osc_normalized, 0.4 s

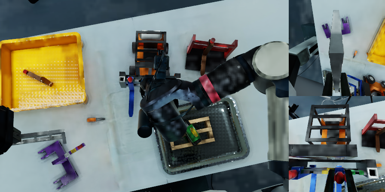R 377 -63 220, 58 -13 -80, -22 -97 -1, 16. L 267 365 325, -28 -18 -94, 96 4 -29, 10. Camera 172 24 992, 20 -4 -98, -19 -98 0

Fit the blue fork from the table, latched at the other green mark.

[-0.020, -0.078, -0.001, 0.000, 0.000, 0.000, 1.00, 0.000, 0.000, 0.000, 0.000, 0.000, 0.000, 1.00]
